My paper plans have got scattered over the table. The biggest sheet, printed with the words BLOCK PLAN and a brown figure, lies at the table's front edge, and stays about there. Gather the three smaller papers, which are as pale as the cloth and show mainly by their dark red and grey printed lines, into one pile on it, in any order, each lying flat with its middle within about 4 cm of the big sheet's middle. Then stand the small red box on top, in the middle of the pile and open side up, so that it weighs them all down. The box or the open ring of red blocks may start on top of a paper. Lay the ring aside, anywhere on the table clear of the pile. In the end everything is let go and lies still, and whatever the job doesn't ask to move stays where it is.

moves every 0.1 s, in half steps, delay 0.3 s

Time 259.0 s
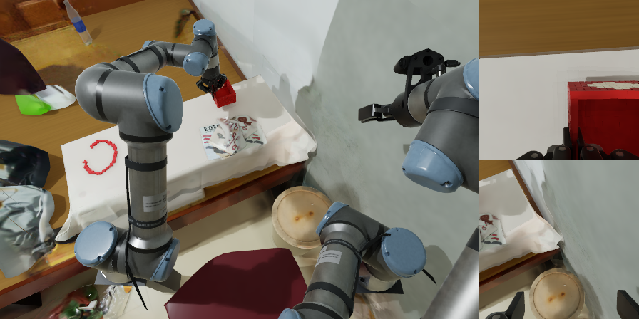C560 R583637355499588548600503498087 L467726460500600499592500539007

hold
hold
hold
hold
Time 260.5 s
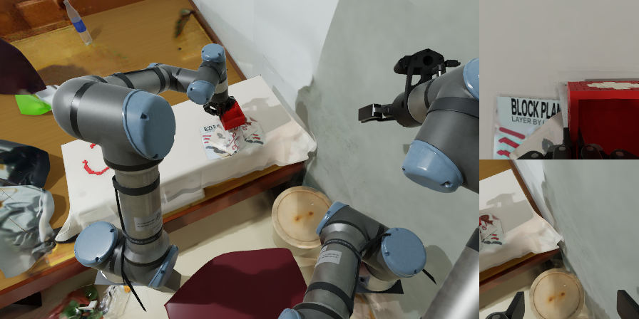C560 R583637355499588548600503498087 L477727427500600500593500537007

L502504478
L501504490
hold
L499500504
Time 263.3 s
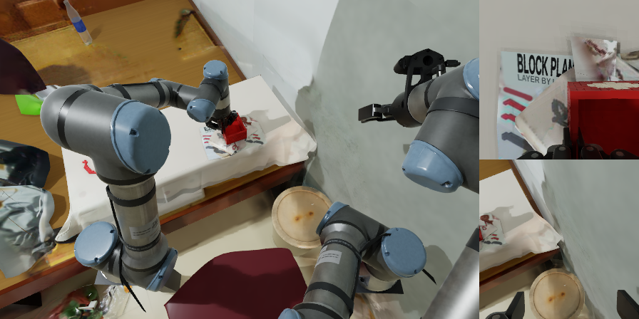C560 R583637355499588548600503498087 L478730415500600500593500537007

L500504500
hold
hold
hold
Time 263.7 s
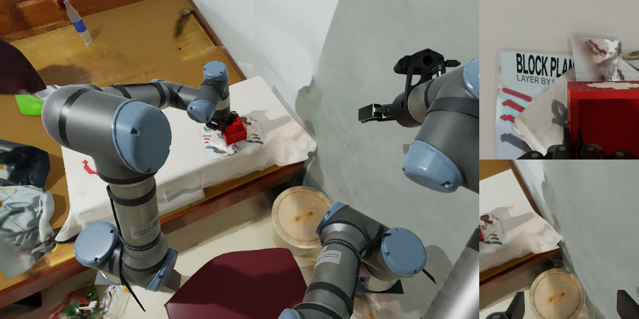C560 R583637355499588548600503498087 L478731415500600500593500537007

L500498500500502500527
L500496500500502500527
L500484500500502500527
L500472500500502500527
L502460501500500500514
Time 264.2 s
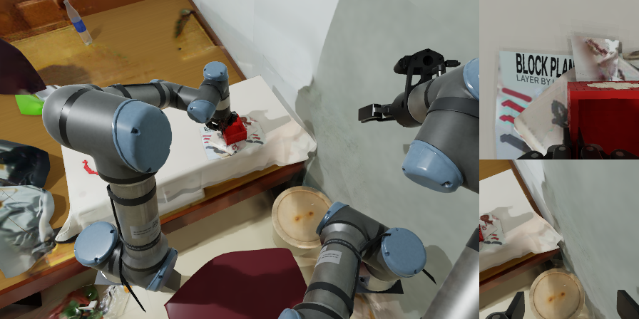C560 R583637355499588548600503498087 L478731415500600500593500537007

L501452502
L501448502
L501450502
L502450501
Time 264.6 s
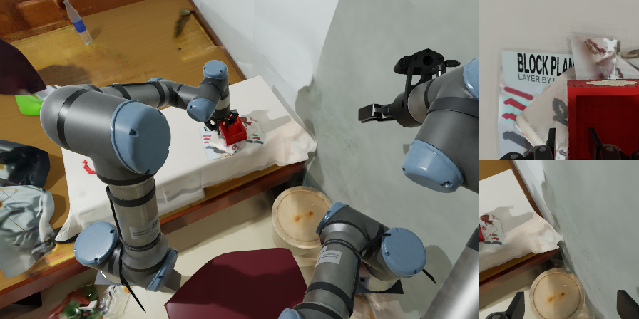C560 R583637355499588548600503498087 L478729414500600499593500536034

L502448501
L502448501
L502446501
L501446502
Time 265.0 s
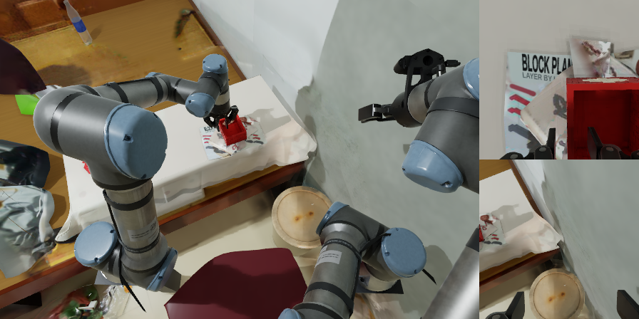C560 R583637355499588548600503498087 L478724414500600499593500536034

L501448502
L501460502
L500472500
L500482500
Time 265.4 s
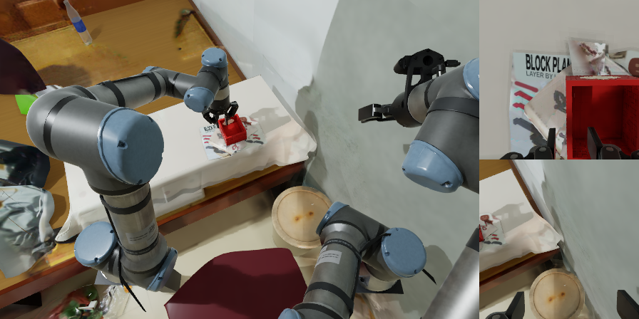C560 R583637355499588548600503498087 L478717414500600499593500536034

L500488500
L501492502
L501494502
L501496502
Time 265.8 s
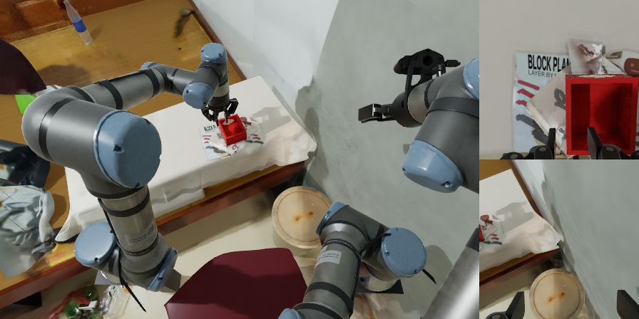C560 R583637355499588548600503498087 L478715414500600499593500536034

hold
hold
hold
hold
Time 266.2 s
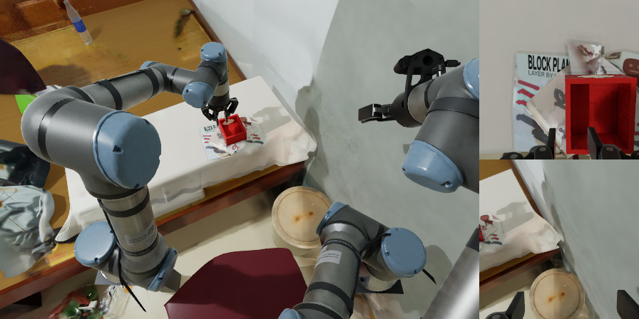C560 R583637355499588548600503498087 L478714415500600500593500536034

hold
hold
hold
hold
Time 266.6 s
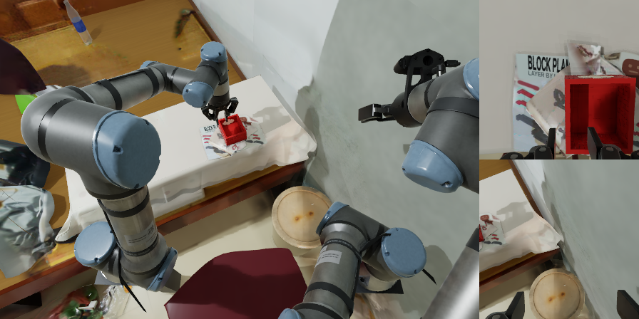C560 R583637355499588548600503498087 L478714415500600500593500536034

hold
hold
hold
hold
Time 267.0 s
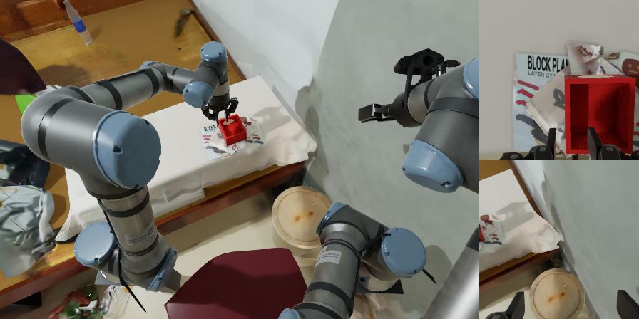C560 R583637355499588548600503498087 L479714415500600500593500536034

hold
hold
hold
hold
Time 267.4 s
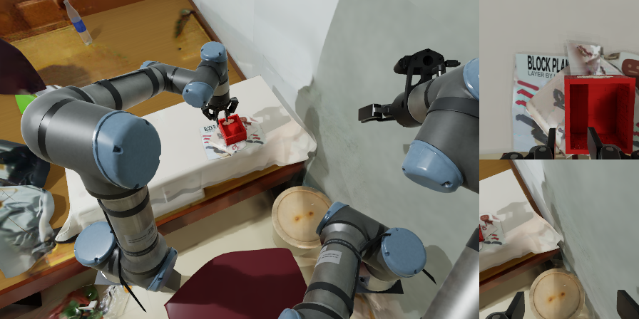C560 R583637355499588548600503498087 L479714415500600500593500536034

done
